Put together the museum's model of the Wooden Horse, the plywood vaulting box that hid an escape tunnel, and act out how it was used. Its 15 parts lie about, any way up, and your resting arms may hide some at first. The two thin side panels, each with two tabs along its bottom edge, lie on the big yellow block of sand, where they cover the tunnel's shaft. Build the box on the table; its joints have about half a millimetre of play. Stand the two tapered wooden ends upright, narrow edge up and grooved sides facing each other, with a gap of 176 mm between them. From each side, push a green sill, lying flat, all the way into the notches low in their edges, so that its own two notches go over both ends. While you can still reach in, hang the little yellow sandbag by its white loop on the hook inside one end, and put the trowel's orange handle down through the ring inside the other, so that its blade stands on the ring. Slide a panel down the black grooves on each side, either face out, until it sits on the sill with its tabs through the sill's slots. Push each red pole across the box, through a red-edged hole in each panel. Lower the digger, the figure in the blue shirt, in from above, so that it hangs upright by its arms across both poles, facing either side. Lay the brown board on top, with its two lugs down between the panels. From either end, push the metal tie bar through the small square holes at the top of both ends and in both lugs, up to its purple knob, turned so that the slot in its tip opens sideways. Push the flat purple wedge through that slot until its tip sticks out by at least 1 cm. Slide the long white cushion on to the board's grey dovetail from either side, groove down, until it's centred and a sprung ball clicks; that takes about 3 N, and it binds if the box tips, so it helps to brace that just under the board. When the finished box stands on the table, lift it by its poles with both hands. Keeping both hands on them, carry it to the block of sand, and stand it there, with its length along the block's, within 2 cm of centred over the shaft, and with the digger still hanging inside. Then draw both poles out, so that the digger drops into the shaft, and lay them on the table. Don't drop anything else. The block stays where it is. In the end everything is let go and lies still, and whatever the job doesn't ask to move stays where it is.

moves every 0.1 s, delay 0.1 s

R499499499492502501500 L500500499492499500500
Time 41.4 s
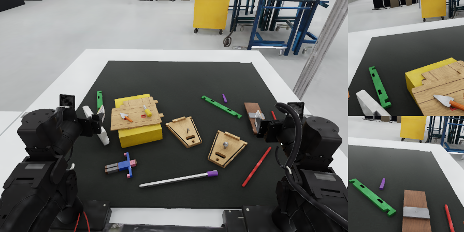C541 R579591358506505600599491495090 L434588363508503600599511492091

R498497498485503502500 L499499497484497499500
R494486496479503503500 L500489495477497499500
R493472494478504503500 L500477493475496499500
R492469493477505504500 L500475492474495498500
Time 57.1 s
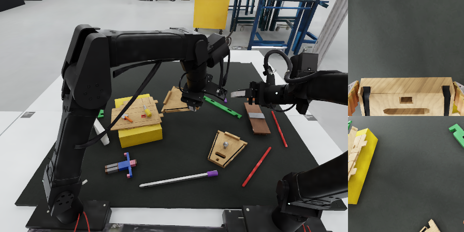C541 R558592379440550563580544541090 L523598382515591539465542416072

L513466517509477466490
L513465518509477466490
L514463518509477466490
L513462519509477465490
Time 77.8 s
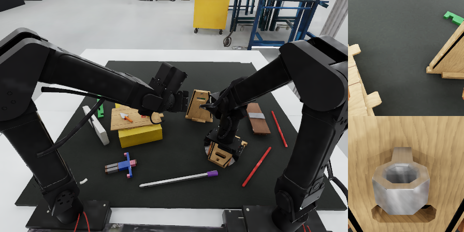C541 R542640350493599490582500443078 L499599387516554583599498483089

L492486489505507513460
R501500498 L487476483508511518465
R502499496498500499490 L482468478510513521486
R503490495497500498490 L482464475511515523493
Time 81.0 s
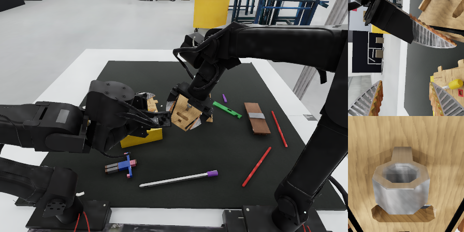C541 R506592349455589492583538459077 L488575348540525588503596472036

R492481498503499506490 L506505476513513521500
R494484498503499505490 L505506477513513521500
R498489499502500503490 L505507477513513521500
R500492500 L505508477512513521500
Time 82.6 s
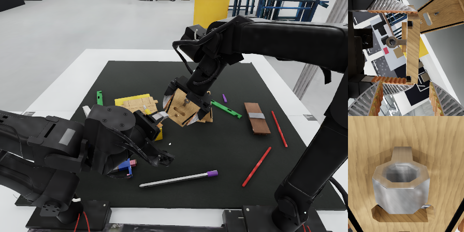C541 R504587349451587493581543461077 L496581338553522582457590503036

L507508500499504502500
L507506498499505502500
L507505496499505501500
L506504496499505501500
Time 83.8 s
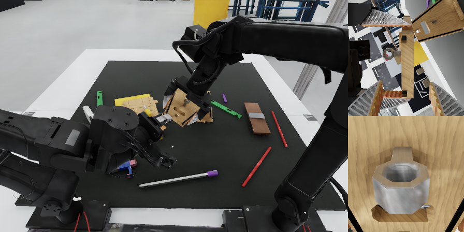C541 R504587349451587493581543461077 L498583338556525579455589504036

hold
L503500503
L506500505500501499500
L510500509
L512500511
L514501512
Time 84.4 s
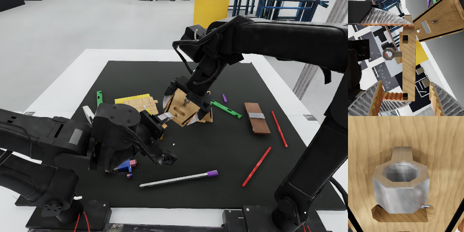C541 R504587349451587493581543461077 L499583340556525579455589504036

L514499512500502498500
L512496509501502497500
L511493507501502496500
L510494506501502496500
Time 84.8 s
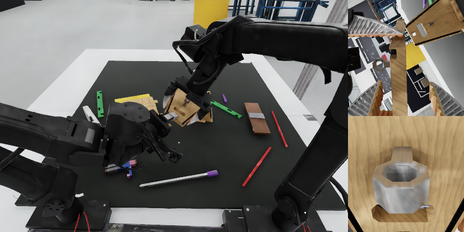C541 R504587349451587494581543461077 L502586344555526579453588503036

L509495507500501497500
L508496507
L507495505
L507494505
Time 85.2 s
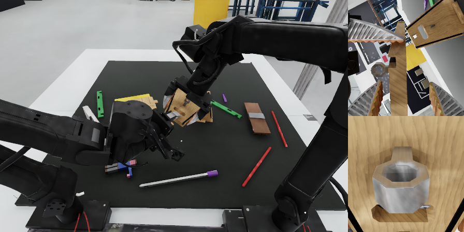C541 R504587349451587494581543461077 L503587346556527579453588503036

L507494506501500498500
L506494505
L505493503
L504491502
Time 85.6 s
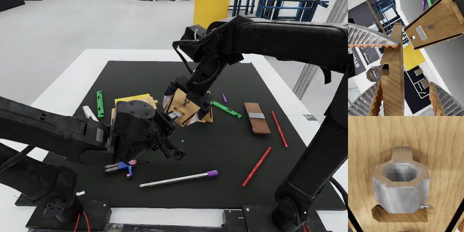C541 R504587349451587494581543461077 L504589347555527579452588503036

L504491502
L504491502
L504492501
L503492501
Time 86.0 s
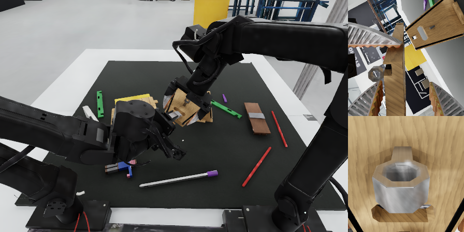C541 R504587349451587494581543461077 L504588347556526579453588504036

L503492501
L503493501
L503494500
L502496500
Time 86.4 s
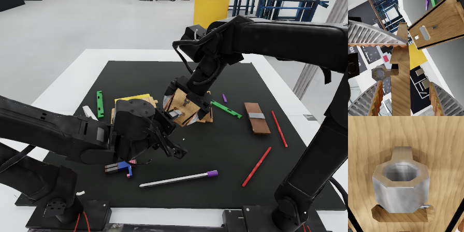C541 R504587349451587494581543461077 L505587347556526579454589504036

hold
hold
hold
hold
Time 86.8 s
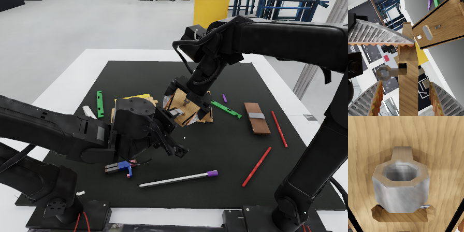C541 R504587349451587494581543461077 L505586347556525579455589504036

hold
L499501500499500500464
L499501500499500500464
L500501500500500500485
L500500499500500500489
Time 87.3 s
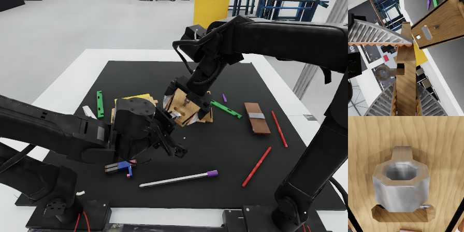C541 R504587349451587494581543461077 L505586347556525579455589504012

L500500500500500500489
L500500500500500500489
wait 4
R501501499499500500514
R501501498499499500514
R506495498499499499512
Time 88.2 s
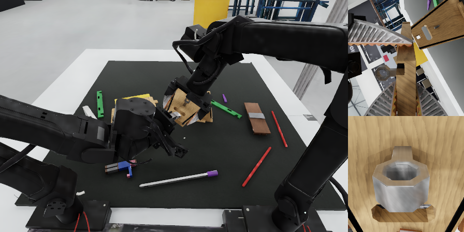C541 R504587349451587494581543461083 L505586347556525579455589504012

R511489498
R516480498
R518473500499500500500
R520470502
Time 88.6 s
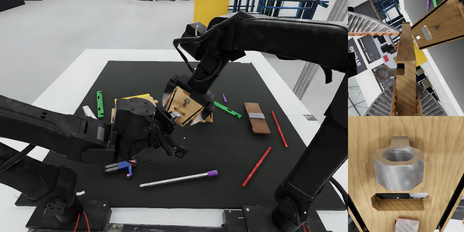C541 R505585348452587493582542461089 L505587347556525579454589504012

R520470501
R516476499499499501500 L499502500499500500490
R512482499499498501500 L499504499498500501490
R513489492503496502500 L499508500492498502490
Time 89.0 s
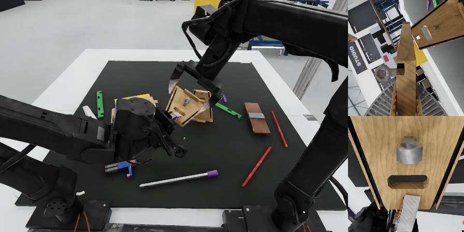C541 R509576350452587495581543461089 L505587347556526579454589504012

R514490487508494502500 L500511502486496503490
R522489478514492503500 L503510504480493502490
R528489473518491503500 L504511506475491502490
R531491472521490503500 L502513505473490502490
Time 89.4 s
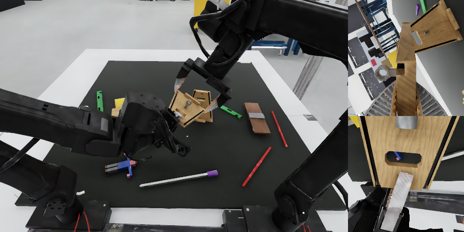C541 R514573345450587499582547468089 L507588348553536577452587492012

R530492474523489502500 L501515504473489502490
R521497484518491501500 L497516501478491503490
R520497485519490501500 L497516501478491503490
R520497482520489501500 L497515501477491503490
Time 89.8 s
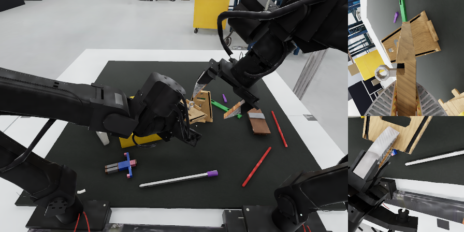C541 R523569335447584510582554483089 L510588350548551571453583472012

R517499486517490501500 L497511502481492502490
R517498490520489502500 L499510501480492502490
R517504496521488502500 L499512500477491503490
R520515504523487502500 L501512502474490503490
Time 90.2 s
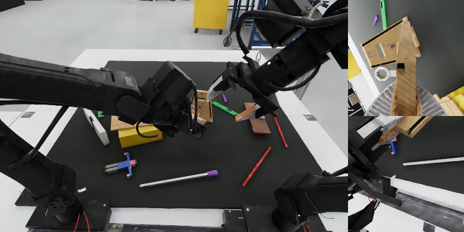C541 R530567328443579520581558503089 L511590351542566562454575452012

R521517512526485504500 L501512502472489503490
R519521519528483504500 L499513499471489504490
R516523522530480504500 L499514497470490505490
R506513516524481504500 L496514494477492505490
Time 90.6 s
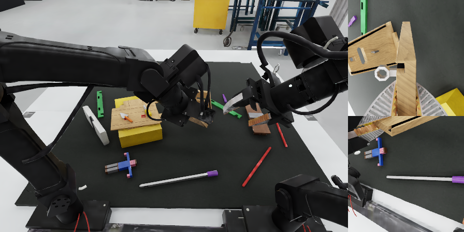C541 R540574331441574533580556519089 L515590355536579549459561432012

R506512517525480504500 L494514492478493505490
R508513518527480505500 L494514492477493505490
R511516518524485504500 L495511495479493504490
R511517518524484504500 L496511496479492504490
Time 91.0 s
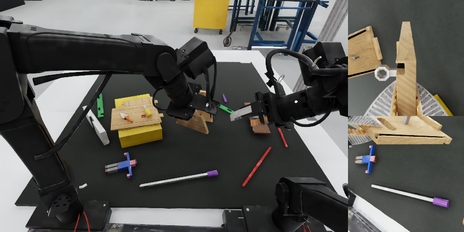C541 R546582336437567540577552536089 L517592355533588535463546420012

R511517519525483504500 L495511493478493505490
R517522522524486505500 L496511492478493505490
R515520518520489505500 L497511494475492505490
R509514513517491505500 L497512493472491506490
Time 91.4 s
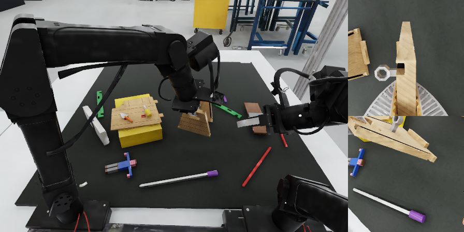C541 R553590341432559543573547550089 L519592357531592523468533411012

R503504508513493504500 L499512495471491506490
R499500505510495504500 L499514494471491505490
R497497503507496504500 L496519492476493505490
R497498502505498505500 L495521490481494504490
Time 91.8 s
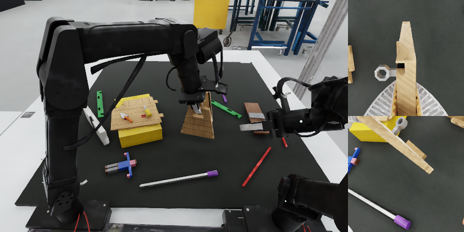C541 R555593344429555544570542558089 L523594362530595507475515404012

R497498501503499505500 L493519488486496504490
R497498501503499505500 L493518488489497504490
R498499500502500505500 L492518489491498504490
R499500500501500504500 L491521490491498505490
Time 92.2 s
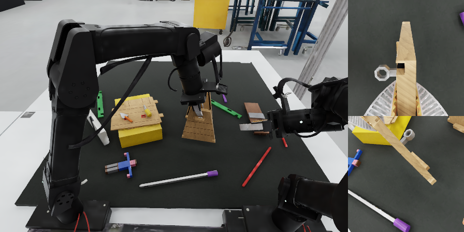C541 R555593344428553545568541560089 L524596362530595501477508403012

L490524490492498505490
L490524490492498505490
L490524490492498505490
L490522490492498505490
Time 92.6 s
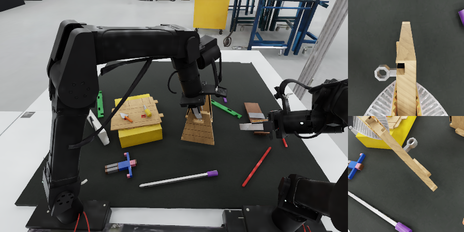C541 R554592344426550546567542561089 L523599361529596500477507403012

L490521490492498505490
L490519490492498505490
L490518490492498504490
L491517490492498504490
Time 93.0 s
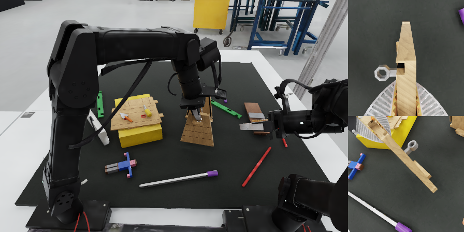C541 R554592344426550546567542561089 L523600361528596500477507403012

L490517490492498504490
L490515491492498504490
L490515491492498504490
L491512491493498504490
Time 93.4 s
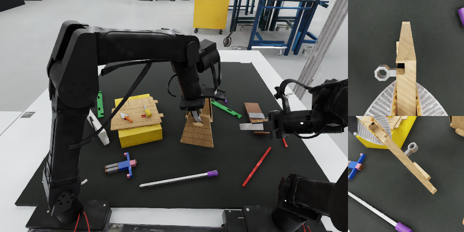C541 R554592344426550546567542561089 L523601361528596499477505403012

L494509492495499504490
L496506494497500503490
L497503495
L497501496
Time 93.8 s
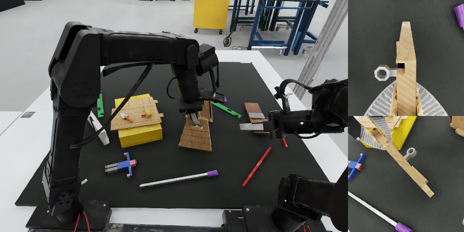C541 R554592344426550546567542561089 L522604360527596496479501402012

L497501497
L498500498
hold
hold
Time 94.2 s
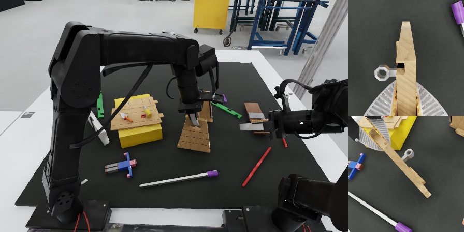C541 R554592344426550546567542561089 L521604359525597494479500402012

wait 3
L501501500
L502503500
L501505500
L500507501
L501506501
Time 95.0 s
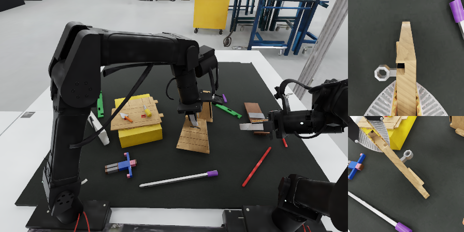C541 R554592344426550546567542561089 L520605358524597494479499402012

L503503502
L504500503502500498490
L505499504502500497490
L505498505502500497490
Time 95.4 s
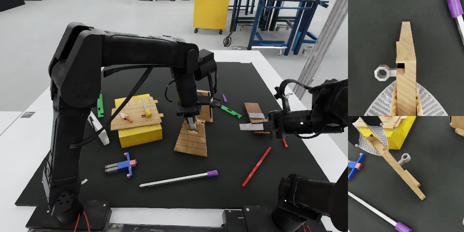C541 R554592344427550546567542561089 L519607357522597492479497402012

L505498504502500497490
L505498504502500497490
L505498503502500497490
L503498503
L502497502
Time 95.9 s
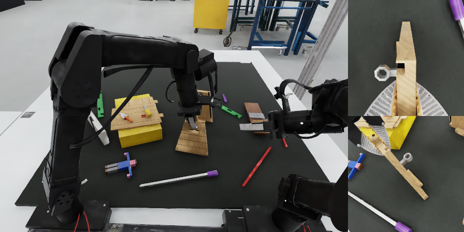C541 R554592344427550546567542561089 L520607358524597493479498402012

L501497501
L501497500
L500497499
L500497499
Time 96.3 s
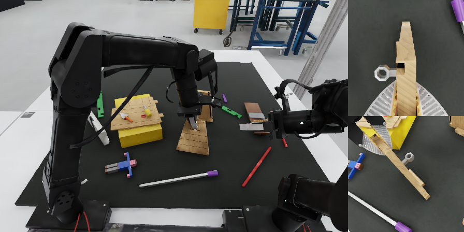C541 R554592344427550546567542561089 L521607359525597494479499402012

L500497500
L500497500
L500497500
L500498500
L500498500
L500498500
L500498500
L500498500
L500498500
L500498500
L500498500
L500498500
L500498500
hold
L500499500
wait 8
L501502500
L501503500
L501503501
L500503501
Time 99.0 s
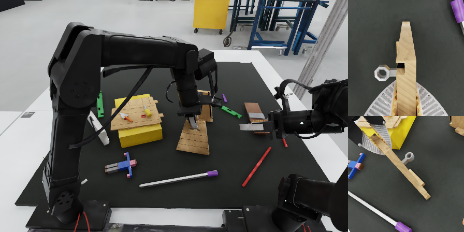C541 R554592344427550546567542561089 L521607358525597494479499402012

L500503501
L500503500
hold
hold
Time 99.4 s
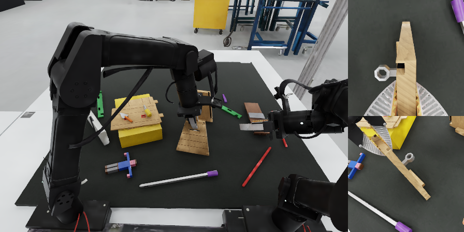C541 R554592344427550546567542561089 L520607358525597494479499402012

hold
L501501500500500500529
L500500500500500500529
L500501500500500500522
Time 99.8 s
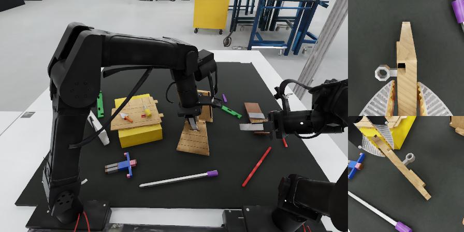C541 R554592344427550546567542561089 L521607359525597494479500402028

hold
hold
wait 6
R503505514499500495460 L496494499
R506510528499500490460 L493488499499500502500
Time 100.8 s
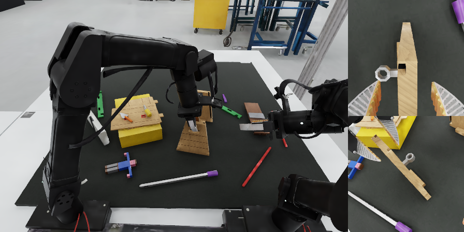C541 R554593344427551546567543561080 L521608359526596494479500402040

R508511535500501488477 L492485499
R509511544501500485500 L492480499
R511509551502500483500 L493474501
R510506554503499482500 L493470503
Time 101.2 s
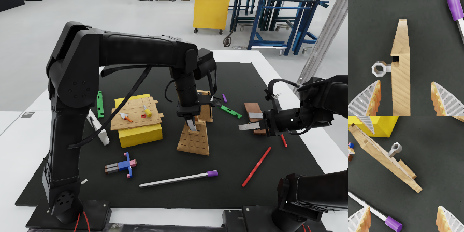C541 R555600350430560538569544558049 L520605358524597493479498402040

R511507557504498482500 L494473504
R510508557503498482500 L495478504501501499500
R509508555503498482500 L496484503
R508508554502497482500 L496488502
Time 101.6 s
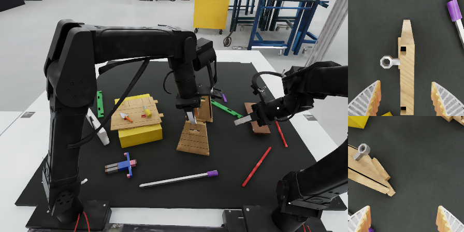C541 R556606363438572531572537558049 L519599359526596494480500402040

R508508554502497482500 L497489502
R507508553502497483500 L498490502
R507510553501497482500 L498490502
R506510553501496482500 L499490502
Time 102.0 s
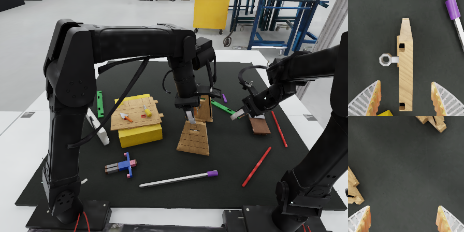C541 R558612376448582524574529560049 L519599359525597494480499402040

R506510551500496483500 L499490503
R506512549499496483500 L499492502
R506513545497496482500 L498497501
R505513543496495483500 L498500499
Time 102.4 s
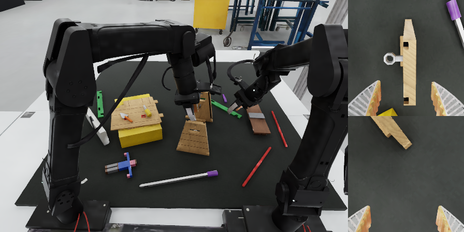C541 R560617391460589521576520562049 L519597360526596495479500402040

R504514542495495482500
R504515541495494482500
R504515538495494483500
R504514534495494484500
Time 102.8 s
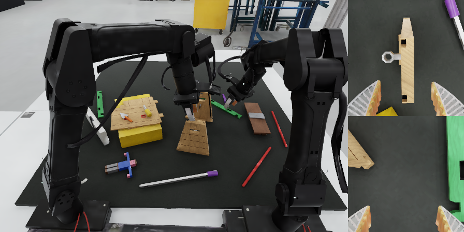C541 R561622405472595515577512563049 L518597359526596494478500402040

R503512529495495485500
R502510524496495487500
R501508519496495489500
R500507512497495491500
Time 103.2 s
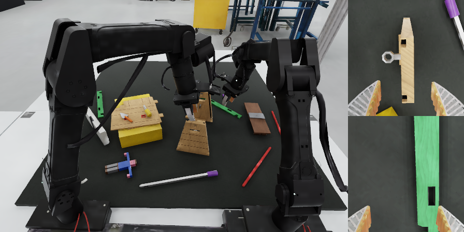C541 R562626416483598510576506565049 L518597359526596494478500402040

R499505511498496492500
R497504509499496493500
R496503512500496494500
R495503511501496495500
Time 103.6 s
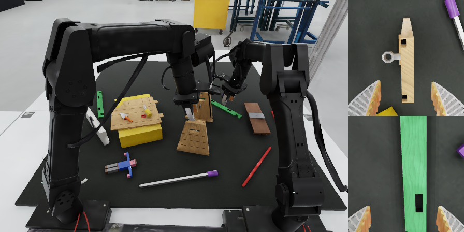C541 R563627419487599508575504566049 L518597359526596494478500402040

R495504511501496496500
R495504511501496496500
R495504511501496496500
R495503508501497496500
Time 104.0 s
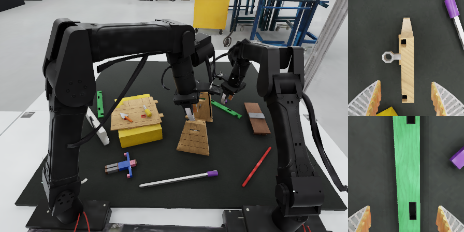C541 R563628422488599509575503566049 L518597359526596494478500402040

R495503505501497496500
R495502504501497496500
R495502504501497497500
R495502504501497497500
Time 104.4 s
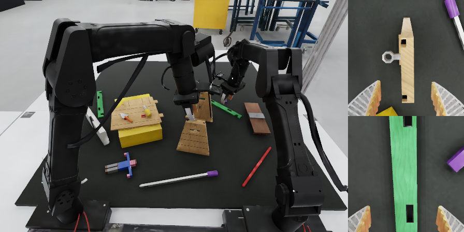C541 R563628422489599509575503566049 L518597359526596494478500402040

R495502504501497497500
R495502504501497497500
R497502503
hold
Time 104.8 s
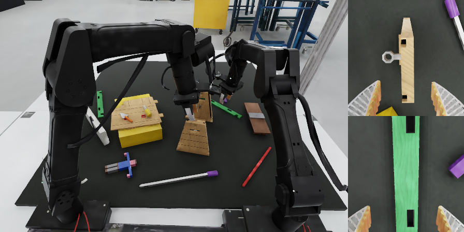C541 R561628423490599509573501568049 L518597359526596494478500402040

hold
hold
hold
hold
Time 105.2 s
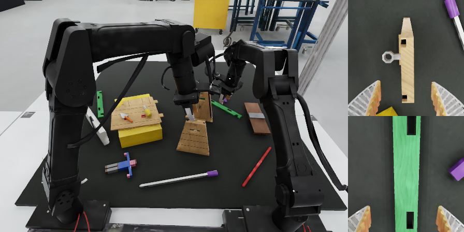C541 R561628423491599509573500569049 L518597359526596494478500402040

R501505503
R501511505502500500500
R500517505
R500520504
R500521504
